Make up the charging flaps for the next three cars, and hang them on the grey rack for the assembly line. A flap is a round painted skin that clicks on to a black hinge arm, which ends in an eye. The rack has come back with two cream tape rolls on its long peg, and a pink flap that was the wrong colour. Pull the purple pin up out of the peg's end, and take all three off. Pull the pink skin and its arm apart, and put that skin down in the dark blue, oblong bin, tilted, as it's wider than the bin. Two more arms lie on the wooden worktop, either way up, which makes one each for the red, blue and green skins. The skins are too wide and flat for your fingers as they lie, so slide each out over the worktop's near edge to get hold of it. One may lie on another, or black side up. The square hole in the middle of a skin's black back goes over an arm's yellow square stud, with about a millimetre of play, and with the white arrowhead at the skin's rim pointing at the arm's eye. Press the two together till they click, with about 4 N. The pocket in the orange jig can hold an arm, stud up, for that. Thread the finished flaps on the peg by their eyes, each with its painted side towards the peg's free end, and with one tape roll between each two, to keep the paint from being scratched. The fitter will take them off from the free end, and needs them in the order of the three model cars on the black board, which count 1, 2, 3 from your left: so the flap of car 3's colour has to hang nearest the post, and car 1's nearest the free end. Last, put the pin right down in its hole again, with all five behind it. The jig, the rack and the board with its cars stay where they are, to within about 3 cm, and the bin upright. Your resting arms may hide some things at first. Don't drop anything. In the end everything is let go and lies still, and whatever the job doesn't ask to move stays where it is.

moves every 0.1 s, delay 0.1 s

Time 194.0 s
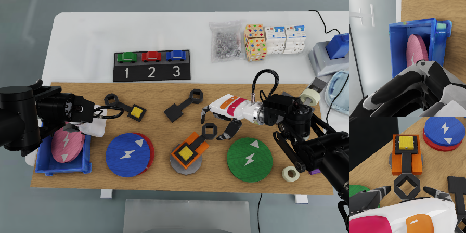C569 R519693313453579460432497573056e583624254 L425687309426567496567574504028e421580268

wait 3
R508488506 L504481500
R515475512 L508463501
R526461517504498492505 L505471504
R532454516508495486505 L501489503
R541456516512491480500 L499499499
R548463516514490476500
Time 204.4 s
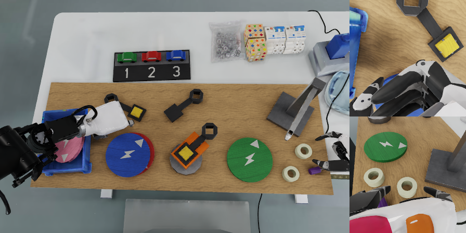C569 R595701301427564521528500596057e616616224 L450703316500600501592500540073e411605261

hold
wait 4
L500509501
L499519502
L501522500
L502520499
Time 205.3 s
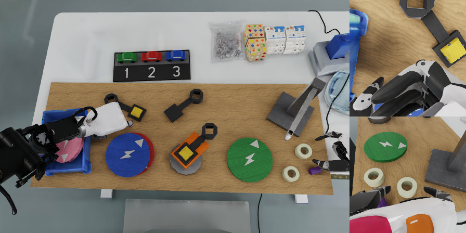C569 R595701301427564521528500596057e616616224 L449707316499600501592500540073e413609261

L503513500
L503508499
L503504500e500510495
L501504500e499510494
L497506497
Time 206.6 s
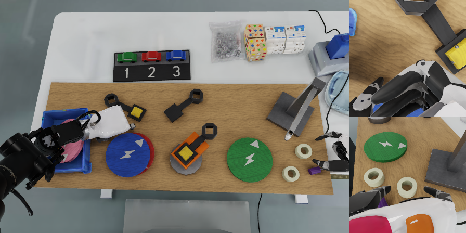C569 R595701301427564521528500596057e616616224 L449713316500600501592500540074e415616259

L500504499
L500504499
L500504499
L500504499
L500504499
L500504499
L499504499
L499504499
L500504499
L500504499
L499504499
L499504499
L500496499
L500489499
L501490496
L501494496
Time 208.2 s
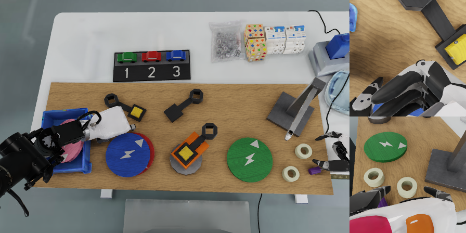C569 R595701301427564521528500596058e616616224 L450711315500600500592500540075e414614259

L504499490
L506498488
L508498483e488497491
L509499479e487498489
L507502475
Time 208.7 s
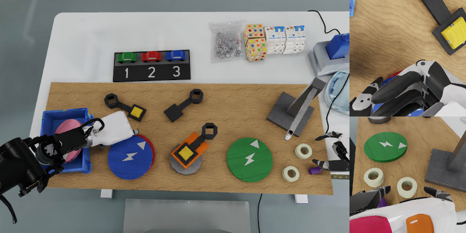C569 R595701301427564521528500596058e616616224 L453710310500600501592500540075e410611257

L507501477
L508499477
L509498477
L509498478
L509499478
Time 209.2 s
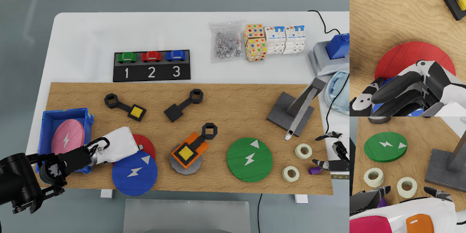C569 R595701301427564521528500596058e616616224 L458710298499600501592500540075e405609254

L505499486
L501499495
hold
hold
hold
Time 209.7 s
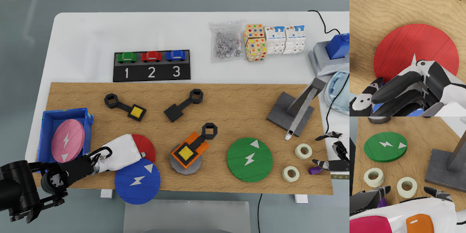C569 R595701301427564521528500596058e616616224 L459710294500600500592500540075e404609253

hold
hold
hold
hold
L498488505
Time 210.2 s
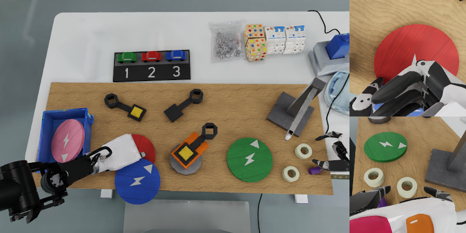C569 R595701301427564521528500596058e616616224 L459710294500600500592500540075e403608253

L496477510
L496468493496496497489
L497466472492492495489
L495470456489488493479
L494473451487485491482
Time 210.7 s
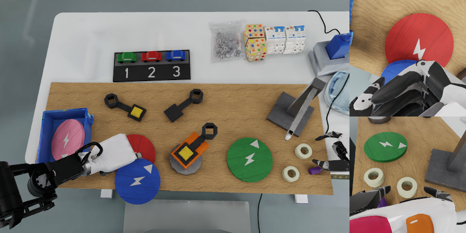C569 R595701301427564521528500596058e616616224 L459697287506600492588499547064e398600248

L493483454484483490482
L493489462482481489490
L495495470481480488500
L496498474480479487500e492500480
L496501478480479487500e493503482
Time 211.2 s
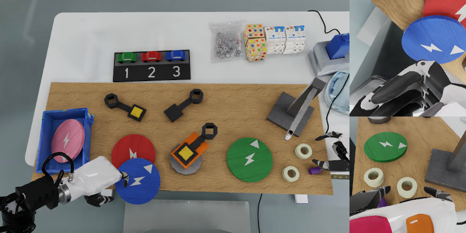C569 R595701301427564521528500596058e616616224 L457690269533589469568501573038e390593237

L493506475478478487500
L494507480478478487500
L495507483479478487500
L495508484478478486500
L496509483478478486500
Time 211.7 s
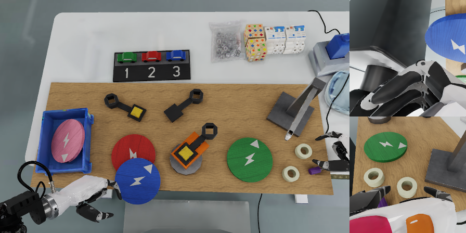C569 R595701301427564521528500596058e616616224 L455691260568561460536520591038e388595231

L497509483478478486500
L498508482477478486500
L497508483477478486500
L498508483478478485500
L498509484478478485500
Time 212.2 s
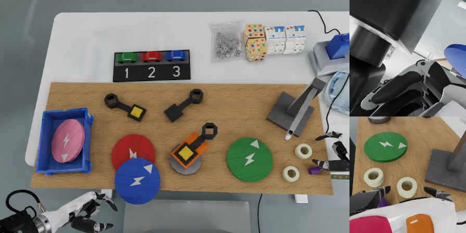C569 R595701301427564521528500596058e616616224 L453694253594526477507551586038e388601227

L499510484478478486500
L499511488478478486500e502517485
L499511489478478485500e502518485
L498516488477479486500
L499517495479480486500
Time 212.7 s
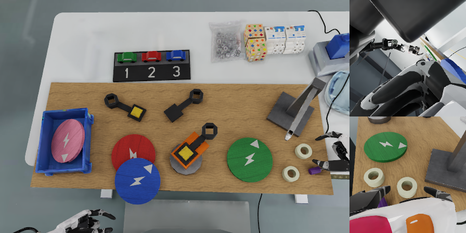C569 R595701301427564521528500596058e616616224 L452698249599497514494580559038e389609223

L501521510481481487500
L501526518481482487500
L503532533483483488500
L504539544485484489500
L507523529493492493500
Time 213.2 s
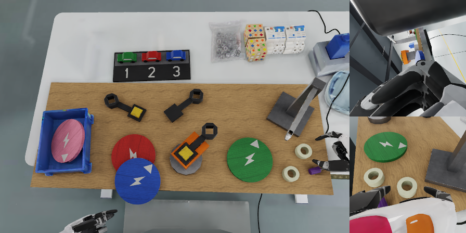C569 R595701301427564521528500596058e616616224 L449712259585488551498597526038e394621223

L509507507499499497500
L504501499
hold
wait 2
L511500506502501499500
L522500513504501499500
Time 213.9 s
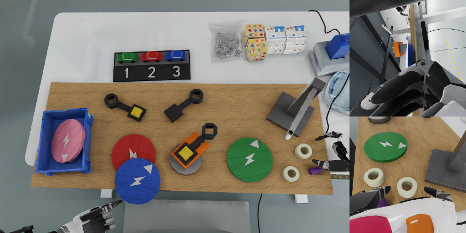C569 R595701301427564521528500596058e616616224 L452716264583486554501597523038e399627225

L521499514504500499500
L515497510
L507498505500500500464
L503498503500500500464
hold
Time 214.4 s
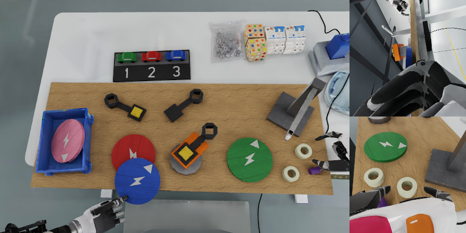C569 R595701301427564521528500596058e616615224 L459715268583483554502597526009e401629227

hold
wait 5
R475497497492504509495 L500484501
R450493493484509518495 L500469502
R438488493483509522490 L495452511502498498496
R441488493483509522491 L492443518503496498496
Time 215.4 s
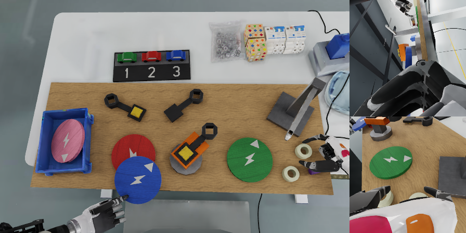C569 R582700299418554519535520592057e617614225 L460707269582483554504597526010e397623227

R441485493482509521488 L498440523503495498496
R440482493483509521493 L506442525503495497496
R443476494484508520500 L521446526504495496496e492481496
R446474493484508520500 L533451525505495496496e497493499
R448467495485508519500e497507501 L547466516503496495496
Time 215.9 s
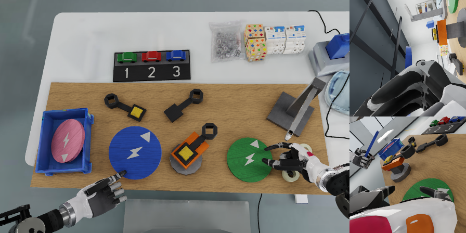C569 R554691295406527522534560572043e616614227 L465678282576475560506595532010e390609227

R450465494486508518500e496508501 L554474516503497496496
R450463493486508518500 L565484514504498495496
R451464492485507517500 L570493511504499495496
R450461494486507518500 L546497505502500496496
R451461493486507518500 L519497501501501497496e510515500
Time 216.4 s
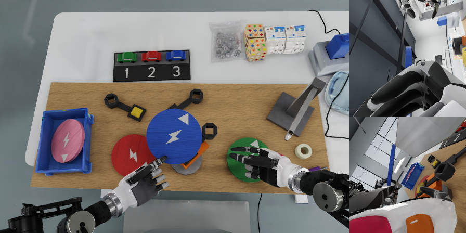C569 R529673293406504533520586547043e613617229 L492670289571467562509592538010e398620233

R469477495492504510500 L502500501e502505495
R489492498498500503500 L500504498
L500502499
hold
hold
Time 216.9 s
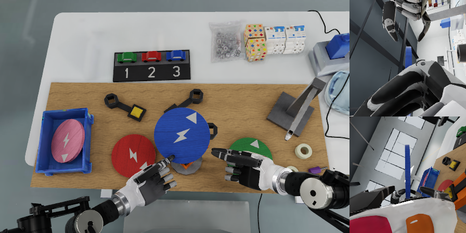C569 R519665291407496537511592538043e610621232 L494669289571466562511592538010e400624233

hold
R488499507501500502500
R476499514502498503500
R477498510502498502491
R484499505501499501491
R493500502500500500465
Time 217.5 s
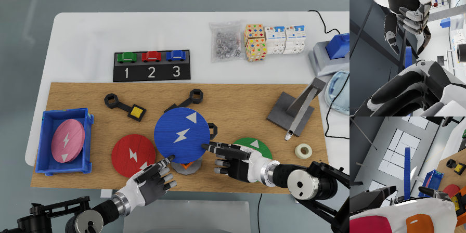C569 R512665295407492536508591540037e607623236 L494669289571466562511592538010e400624233

R497501500500500499468e499496505
Re500495504
hold
hold
hold
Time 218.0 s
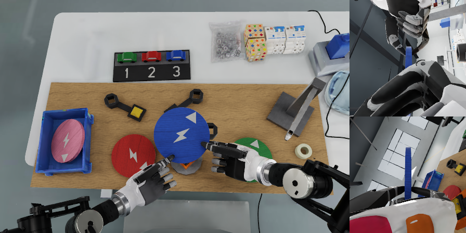C569 R511665296407493536508591540009e605623238 L494669289571466562511592538010e400624233

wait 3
L500500500500500500532
L500500500500500500532
L500500500500500500517
L500500500500500500505
hold
hold
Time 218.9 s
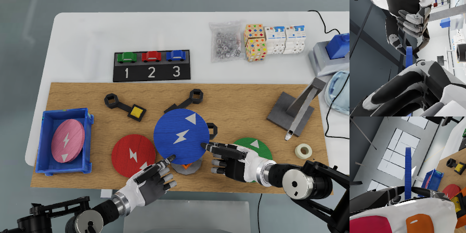C569 R511665295407493536509591540009e605623238 L494669289571466562511592538029e399623233

hold
L487507488
L473513476
L477514482
L488507495
L497501500
hold
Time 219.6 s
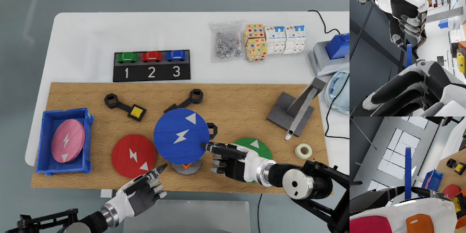C569 R511665296407493536509591540009e605623237 L488672283571466562511592538029e396620229

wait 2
R501516494489507504496 L474491500
R503533487477514508496 L450480501
R502543482474515508496 L460489501
R502542483476514507496 L483499501
R500538489485509505496 L498501499
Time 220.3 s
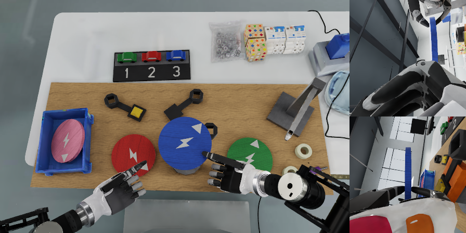C569 R512677291416497554504599512009e604630233 L475667284571466562511592539029e390610226

R500535494494504502496e493509499
R499524496e496501504
R500513498
R499504500
R499502499
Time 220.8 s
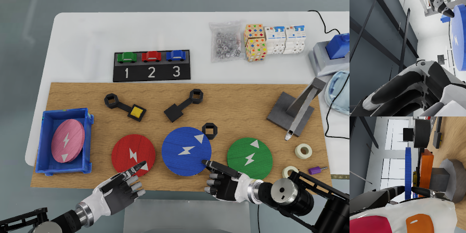C569 R512689290419500559501600502009e601634232 L475668283571466562511592538029e390610226

R498500498
R499500498
R499501498
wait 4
R499502499499500501496
R499504499
R500505499
R500504499
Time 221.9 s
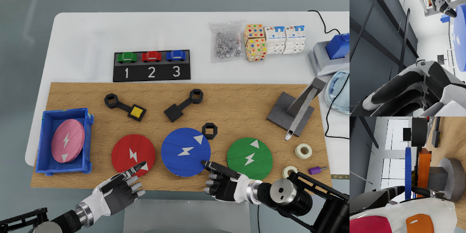C569 R512690289419500559500600501009e601634232 L475668283571466562511592538029e390610226

R500504499e500496505
R500505499e500495506
R502506501
R503507501
R503506500
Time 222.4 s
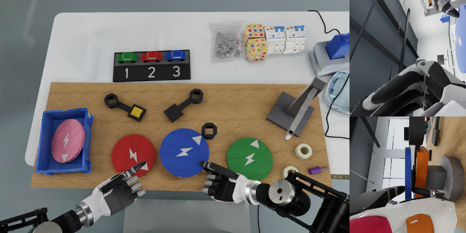C569 R511691289419498558499600502009e600633233 L475668283571466562511592538030e390610226

R503504500
R502503500
R502502500
R502502500
R502502500
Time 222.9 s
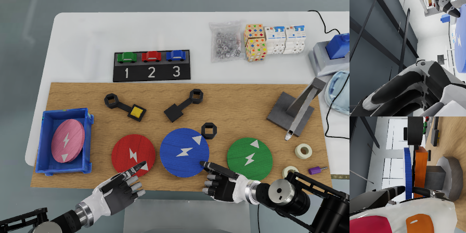C569 R511691289419498558499600502009e600633234 L475668283571466562511592538030e390610226

R502502500
R502502500
R502502500
R502502500
R502502500
R502502500
R502502500
R502502500
R502502500
R501502500
R501502500
R502502500
R501497500
R499492500
R498492500
R498494502
R499496502
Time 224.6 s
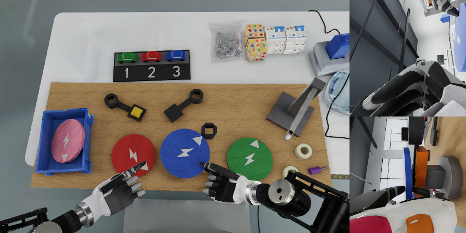C569 R511691289419501559501600500009e601633234 L475668283571466562511592538030e390610226

R499496502
R498496502
R498496502
R498497501
R499498500
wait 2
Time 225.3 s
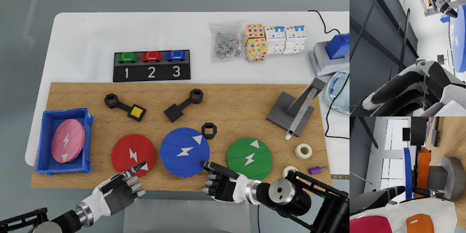C569 R511690289419500559501600501009e601633234 L475668283571466562511592538030e390610226

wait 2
R502498500497500496496
R504497500493501492496
R502497502496501495496
R499499502e500491510
R500503500e500490510
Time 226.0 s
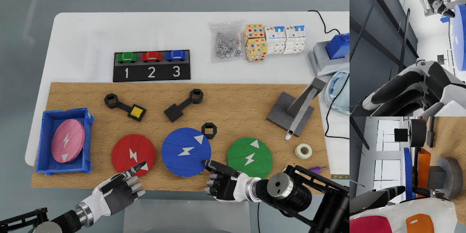C569 R512689289420508559506600495009e600631236 L475668283571466562511592538030e390610226

R502503501
R502503501
R501502500
hold
hold
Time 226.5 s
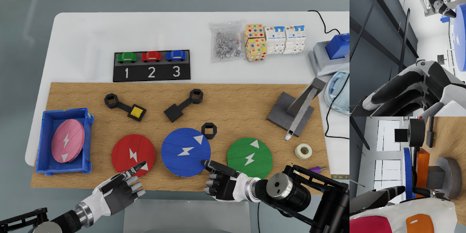C569 R512690289420508559507600495009e600629238 L475668283571466562511592538030e390610226

hold
R500502500
R500503500500500499496
R500504499
R500504499e499493508
R500504500e499491509
R502504502
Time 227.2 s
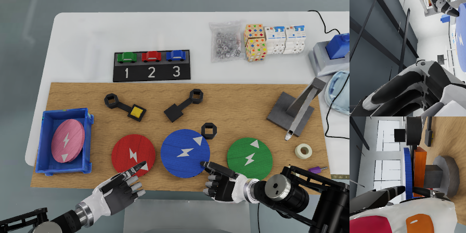C569 R511691289420509559507600495009e600628240 L475668283571466562511592538030e390610226

R501505501
R500505500
R500502499
R500501499e499493507
R500500499e499491508
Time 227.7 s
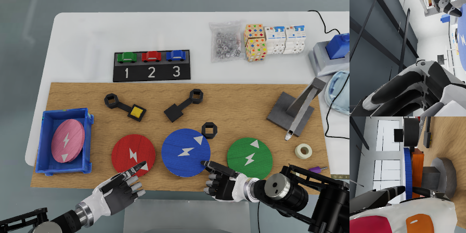C569 R512692289420509560507600495009e600627241 L475668283571466562511592538030e390610226

hold
hold
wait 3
R500499500
R499497500
R499497501
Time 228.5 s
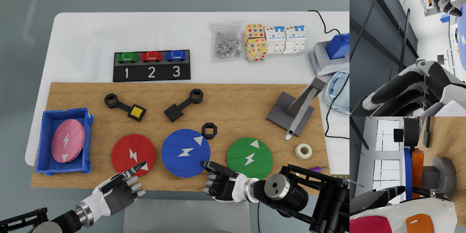C569 R512692289420509559508600495009e599625243 L475668283571466562511592538030e390610226

R500498501
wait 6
R499496501
R499494501
R500483501
R501474501
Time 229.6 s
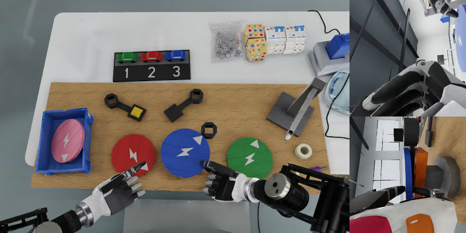C569 R511689289420510559508600494009e600623243 L475668283571466562511592538030e390610226

R500481502e504485506
R501494502e501491505
hold
hold
hold
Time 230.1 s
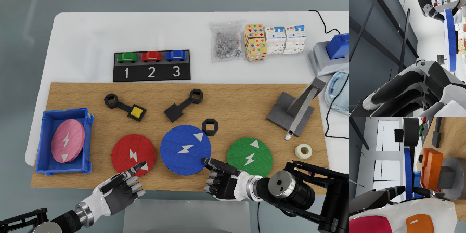C569 R512684289420509560508600495009e602620244 L475668283571466562511592538030e390610226

hold
R500491499501501500496
R501482498
R513489486514502496496
R525500474526503492496e518502478
R532510464527504489496e517508473
R536509472528504488496
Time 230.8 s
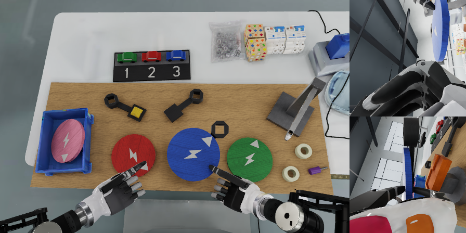C569 R518680283423499563516596521009e607620237 L475668283571466562511592538030e390610226

R540508480526505486496
R544509487524506483496
R545507491523505481496e512520443
R548509490521505478496
R549511489519505475496
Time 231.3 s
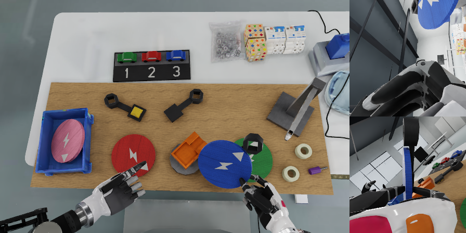C569 R538681277425489565544565562009e612627218 L475668283571466562511592538030e390610226

R545509491518503474496e502506452
R540510497515500473496
R536513502513498472496
R531509511512497473496
R530512511508499475496e490509472
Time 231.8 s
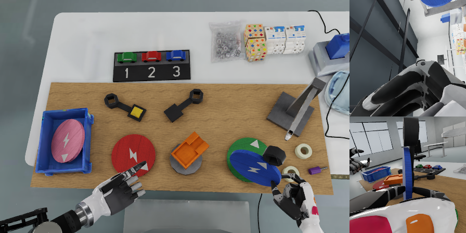C569 R558683278422505562562515577009e613630199 L475668283571466562511592538030e390610226

R525508516504499485496
R521504521502500494496
R512500515e498503501
R504499506e497503496
R500502499
